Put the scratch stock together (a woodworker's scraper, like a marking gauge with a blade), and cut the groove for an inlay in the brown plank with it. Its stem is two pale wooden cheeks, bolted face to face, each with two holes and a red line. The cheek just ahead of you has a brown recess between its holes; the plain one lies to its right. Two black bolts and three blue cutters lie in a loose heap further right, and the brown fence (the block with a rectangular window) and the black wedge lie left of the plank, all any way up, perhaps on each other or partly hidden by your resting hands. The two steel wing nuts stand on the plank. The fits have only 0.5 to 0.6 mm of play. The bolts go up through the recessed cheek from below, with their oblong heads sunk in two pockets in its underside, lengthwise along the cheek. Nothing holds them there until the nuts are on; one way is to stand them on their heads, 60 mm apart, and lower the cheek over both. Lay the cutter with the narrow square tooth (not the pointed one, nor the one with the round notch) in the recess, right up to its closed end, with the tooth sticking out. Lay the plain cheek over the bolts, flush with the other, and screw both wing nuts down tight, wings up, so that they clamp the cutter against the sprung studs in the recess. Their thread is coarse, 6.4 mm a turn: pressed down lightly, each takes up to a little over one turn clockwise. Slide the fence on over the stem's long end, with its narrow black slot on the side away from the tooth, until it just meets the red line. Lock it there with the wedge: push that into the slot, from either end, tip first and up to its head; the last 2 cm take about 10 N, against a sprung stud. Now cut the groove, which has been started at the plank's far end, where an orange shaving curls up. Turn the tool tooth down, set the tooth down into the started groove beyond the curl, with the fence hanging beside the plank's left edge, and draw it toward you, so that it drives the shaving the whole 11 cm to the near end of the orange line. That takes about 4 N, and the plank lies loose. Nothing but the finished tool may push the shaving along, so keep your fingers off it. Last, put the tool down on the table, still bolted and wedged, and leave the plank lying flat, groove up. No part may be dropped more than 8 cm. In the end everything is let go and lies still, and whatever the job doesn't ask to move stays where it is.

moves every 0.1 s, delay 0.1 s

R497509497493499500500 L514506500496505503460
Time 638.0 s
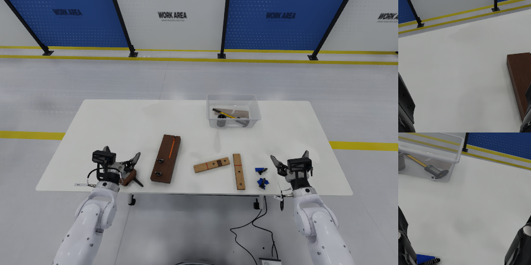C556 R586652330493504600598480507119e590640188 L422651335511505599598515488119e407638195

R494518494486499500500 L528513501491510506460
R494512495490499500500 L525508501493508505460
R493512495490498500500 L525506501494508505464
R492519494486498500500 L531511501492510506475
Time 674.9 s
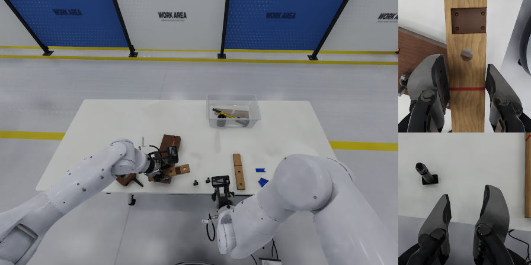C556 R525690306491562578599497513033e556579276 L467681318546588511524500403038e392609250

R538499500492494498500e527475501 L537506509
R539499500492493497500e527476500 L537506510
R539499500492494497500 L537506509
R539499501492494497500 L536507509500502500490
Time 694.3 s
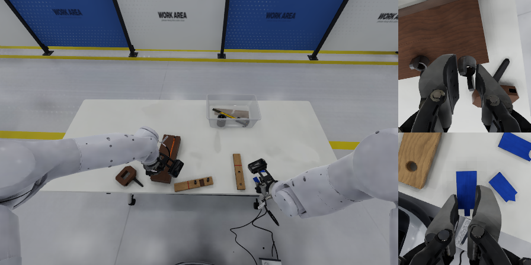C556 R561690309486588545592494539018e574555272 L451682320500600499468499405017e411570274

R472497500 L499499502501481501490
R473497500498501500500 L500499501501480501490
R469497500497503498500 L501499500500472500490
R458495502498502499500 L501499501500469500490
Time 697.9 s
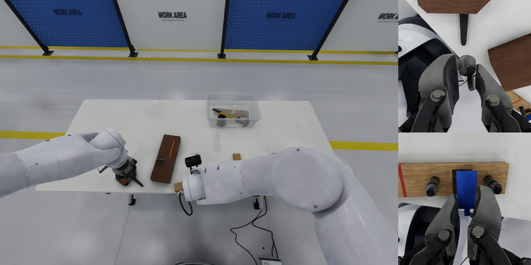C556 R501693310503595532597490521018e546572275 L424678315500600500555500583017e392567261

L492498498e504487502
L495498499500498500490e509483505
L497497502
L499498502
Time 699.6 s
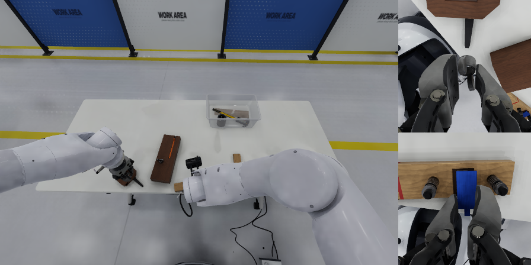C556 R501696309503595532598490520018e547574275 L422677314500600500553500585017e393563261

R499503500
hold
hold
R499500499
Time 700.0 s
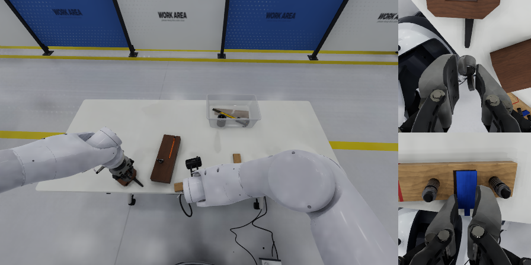C556 R501697309503595532598490520018e546575275 L422677314500600500553500585017e393563261

R498499499
R498499500500500501500
R498499501499501502500
R498499502499501503500
R499499503499501504500
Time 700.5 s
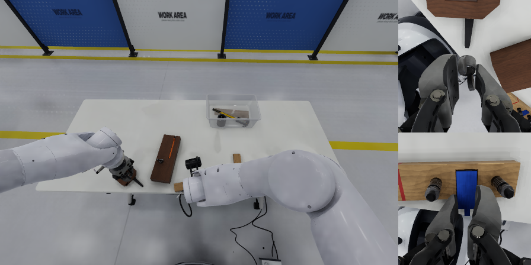C556 R501697309501595531598493520018e547575275 L422677314500600500553500585017e393563261

R499499502500501504500
R500499502500501504500
hold
hold
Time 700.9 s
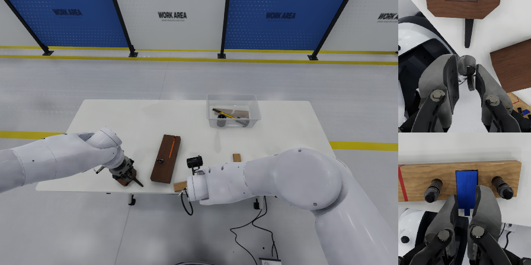C556 R500697309497595531598497519018e549575275 L422677314500600500553500585017e393563261

hold
hold
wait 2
R500500500500500500514
R500500500500500500505
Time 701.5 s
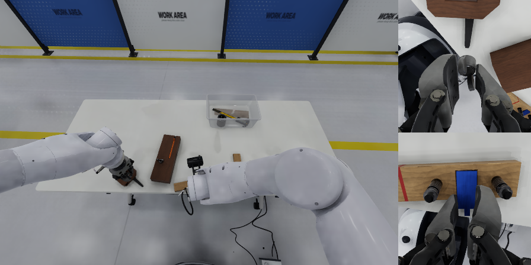C556 R500697309496595531598498518022e550575275 L422677314500600500553500585017e393563261

hold
hold
hold
hold
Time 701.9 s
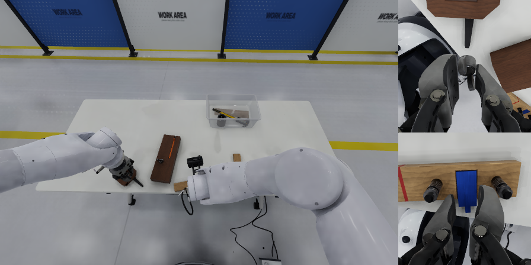C556 R500697309496595531598498518024e550575275 L422677314500600500553500585017e393563261

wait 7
R500494498
R500488496
R501478496
R501472496
R512476503500501500500
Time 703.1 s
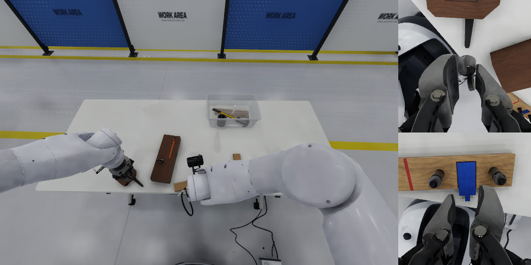C556 R501689308496595531598498518024e553569275 L422677314500600500553500585017e393563261

R524483507500503500500
R533494512500504500500
R534501513500504500500
R534504513499504500500
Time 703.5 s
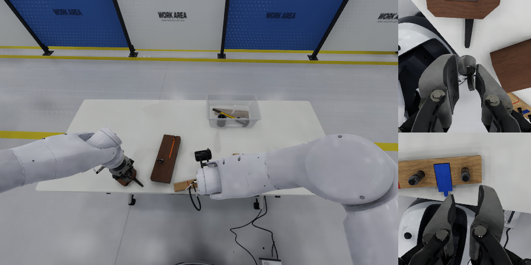C556 R510685312497595532599499515024e559564275 L422677314500600500553500585017e393563261

R534504513499504500500
R534504514500505500500
R534505514500505500500e524505500
R533505514500504500500e524506499
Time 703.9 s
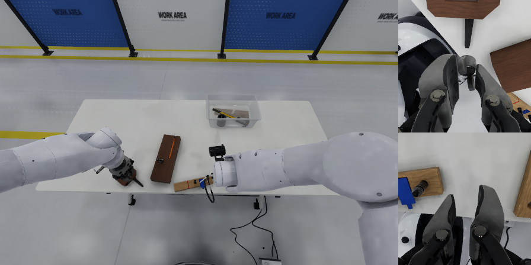C556 R523686317498595531600499509024e566564275 L422677314500600500553500585017e393563261

R533505513499505500500
R530505512499504500500
R521503509
R517503506500502500500
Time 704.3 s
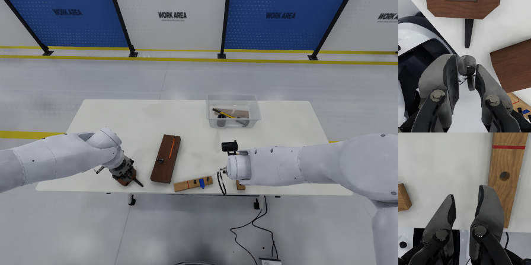C556 R535688322499595531600500504024e574565275 L422677314500600500553500585017e393563261

R516502506500502500500
R517502507
R513502506500502500500e510504499
R511502505e510505499
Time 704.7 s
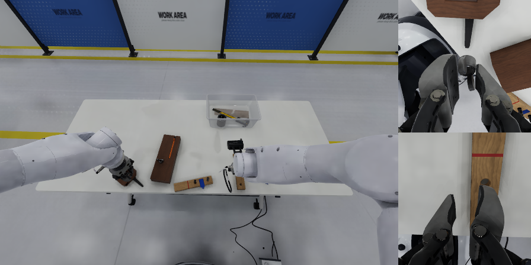C556 R541688325500595532600500502024e577565274 L422677314500600500553500585017e393563261

R509502502
R507502502499501500500
R508502503
R508502503500502500500
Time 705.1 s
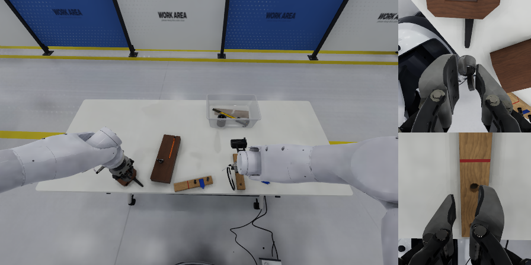C556 R544689326500595531600500500024e579566274 L422677314500600500553500585017e393563261

R507502501
R505502500
R503501500
hold
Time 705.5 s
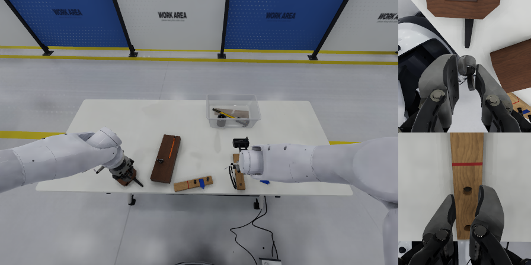C556 R546689327500595531600500499024e580566273 L422677314500600500553500585017e393563261

hold
hold
R501506501500500500529
R500511502500499500529
R500514502499499499518
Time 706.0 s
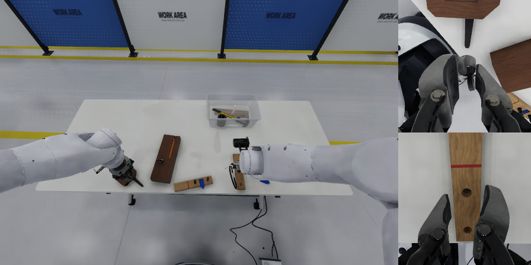C556 R546690327500595531600501499041e580567274 L422677314500600500553500585017e393563261

R499514502
R499513503500499500500
R499513502
R500509500
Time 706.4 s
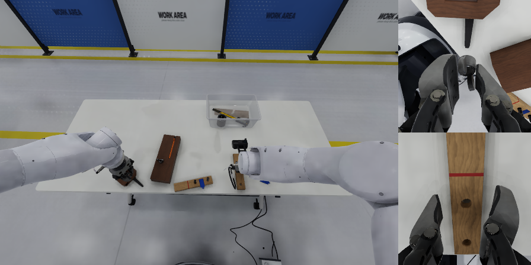C556 R546695328500595531600500500052e578571274 L422677314500600500553500585017e393563261

R499507500
R499507502
R499508502
R499508501
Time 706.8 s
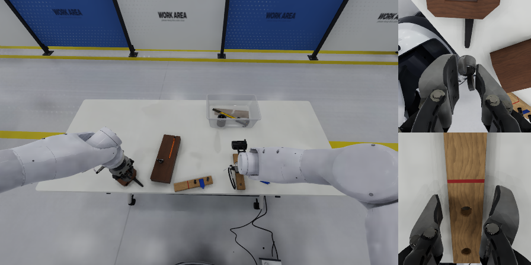C556 R546698329500595531600500500052e577574275 L422677314500600500553500585017e393563261

R499507501
R499507501
R499504500
R499502499
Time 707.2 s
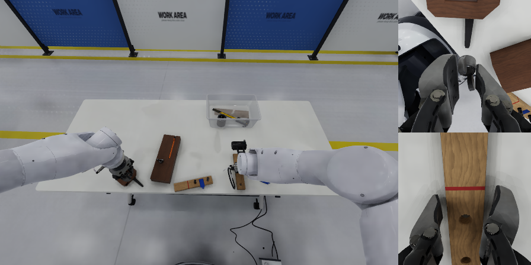C556 R546701330500595531600500500052e576576275 L422677314500600500553500585017e393563261

hold
hold
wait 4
R499500500500499500460
R499500500500499500460
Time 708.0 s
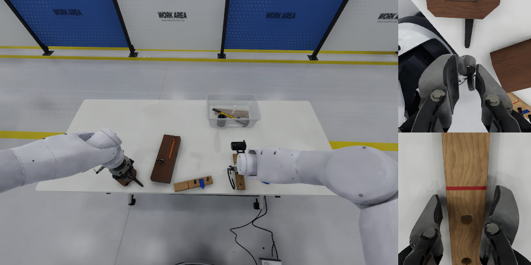C556 R546701330500595531600500501046e576577275 L422677314500600500553500585017e393563261

R500500500500500500461
R500500500500500500463
R500500500500500500463
R500500500500500500463
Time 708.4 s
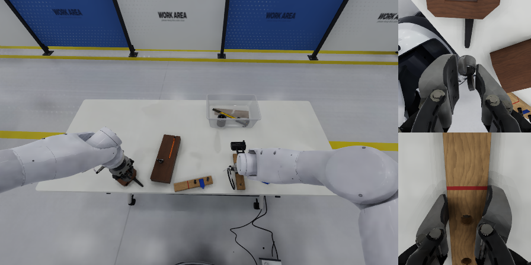C556 R546701330500595531600500501038e576576275 L422677314500600500553500585017e393563261

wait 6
R500485500
R500471500
R495464502501495500490
R489467499501490500490
R483477497500485500490
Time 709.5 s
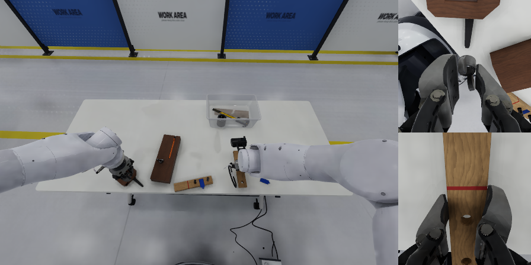C556 R544691329498595531600500506038e577569274 L422677314500600500553500585017e393563261

R479485496500482500490e499489498
R477490495500481500490e498494499
R476491495499481501490
R477493496500481500490
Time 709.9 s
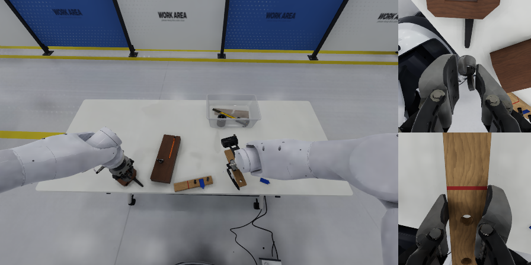C556 R536685328491595529595500531038e576563274 L422677314500600500553500585017e393563261

R478494496501481500490
R479496495500481500490
R479496495500481500490
R479497497500481500490
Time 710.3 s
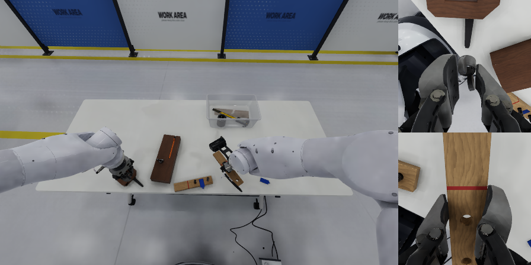C556 R526683325482595525581500559038e571561274 L422677314500600500553500585017e393563261

R479497497500481500490e494503501
R479498498500481500490e495504501
R476499496500481501490
R477499496501481500490
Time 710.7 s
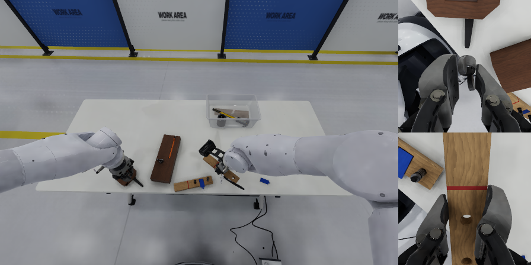C556 R518683324476595519563500577038e568562275 L422677314500600500553500585017e393563261

R477499496500481500490
R478499496500481500490
R479500497500481500490
R479501496500481500490e491510502
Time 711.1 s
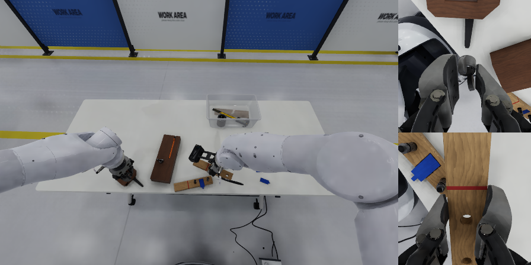C556 R509682322472595512539500592038e562563275 L422677314500600500553500585017e393563261

R478502497501482500490e491512502
R476503496500482501490
R475503496500481501490
R479504497500483501490
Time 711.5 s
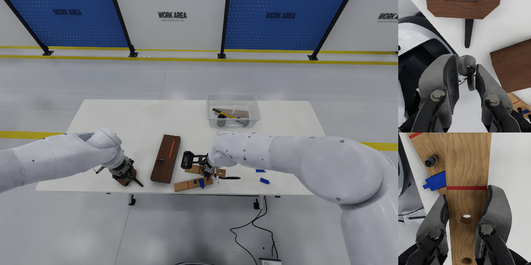C556 R500683320470595504512500599038e558567276 L422677314500600500553500585017e393563261

R482505498500486500490
R487505499500489500490
R492502499500494500490
R495502500500495500490
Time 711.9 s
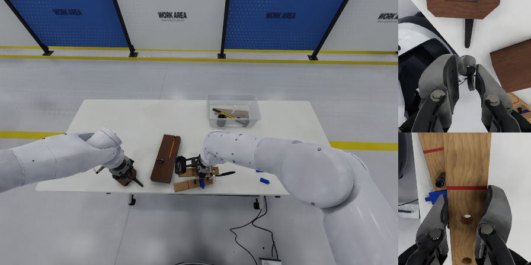C556 R493685319469595498493500600038e552572276 L422677314500600500553500585017e393563261

R493502499500494500490e501510501
R492502498500494500490e501511501
R491501498500494501490
R492502499500494501490
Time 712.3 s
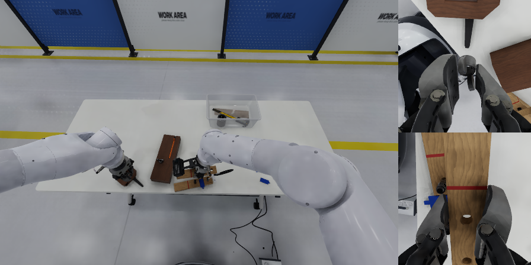C556 R491686319470595495485500599038e551575276 L422677314500600500553500585017e393563261

R491502498500494501490
R495501499500496500490
hold
Re504503501
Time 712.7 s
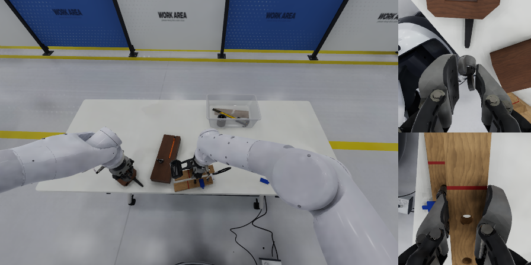C556 R489686319470595493478500598038e549577275 L422677314500600500553500585017e393563261

Re504503501
hold
hold
hold
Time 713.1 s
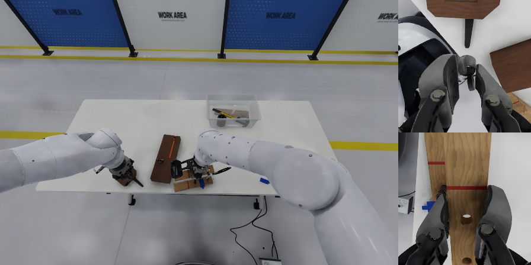C556 R489687318470595493478500598038e550577276 L422677314500600500553500585017e393563261

hold
R500500497
R500501494
R499500490
R498499487
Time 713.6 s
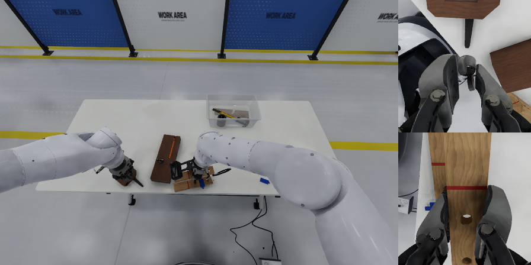C556 R489687316470595493478500598038e551576276 L422677314500600500553500585017e393563261

R498499487
R498500488e509499501
R499500494e508502501
R498500494
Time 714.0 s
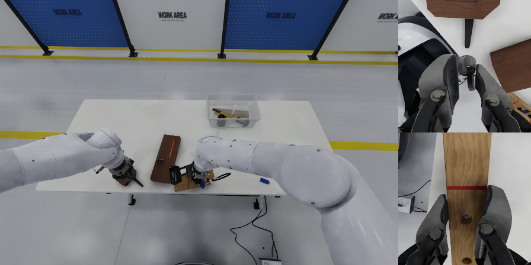C556 R488687313471595494478500598038e552575276 L422677314500600500553500585017e393563261

R499500494
R500500496
R499499498
R500501500
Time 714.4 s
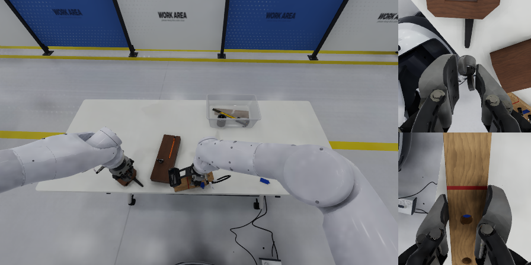C556 R488687310470595493478500598038e553575276 L422677314500600500553500585017e393563261

R500502500
R500504500
R500504500
R500504500
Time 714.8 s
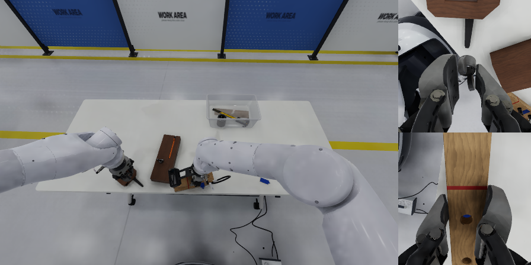C556 R488688310470595493478500598038e554576276 L422677314500600500553500585017e393563261

R499504500
R499503500e503506500
R499502500e503505500
hold
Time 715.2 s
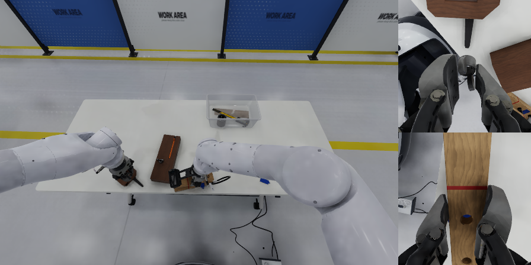C556 R488689310470595493478500598038e554577276 L422677314500600500553500585017e393563261

hold
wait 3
R500502501
R500502500
R500503499
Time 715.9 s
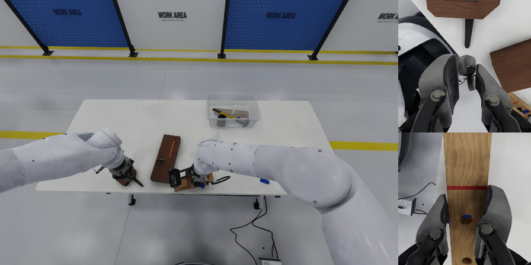C556 R488689311470595493478500598038e554578276 L422677314500600500553500585017e393563261

R500503499
R499503499
R499503500
R499502499
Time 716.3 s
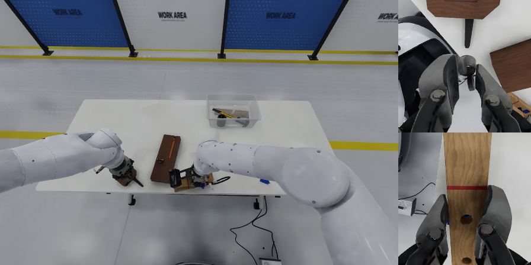C556 R488690311470595493478500598038e554578276 L422677314500600500553500585017e393563261

hold
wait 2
R500503499
R500506500
R500506500
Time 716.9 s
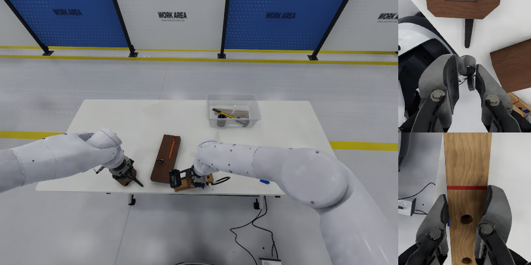C556 R488691311470595493478500598038e554579276 L422677314500600500553500585017e393563261

R499506500
R499507500
R500505499
R500505499
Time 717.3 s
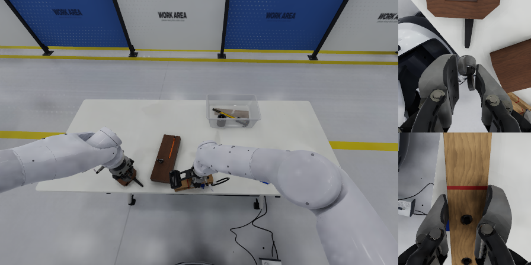C556 R488693311470595493478500598038e553581276 L422677314500600500553500585017e393563261

R499506500
R500506500
R500504499e503507500
R500503499e504507500
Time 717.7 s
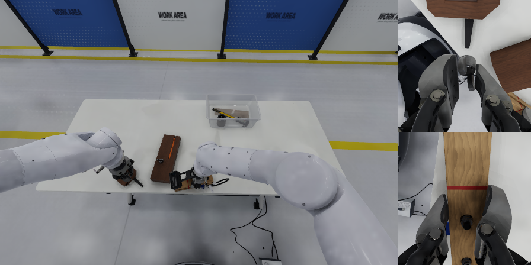C556 R488696311471595494478500597038e553583276 L422677314500600500553500585017e393563261

R499503500
R499503500
R500502500
hold
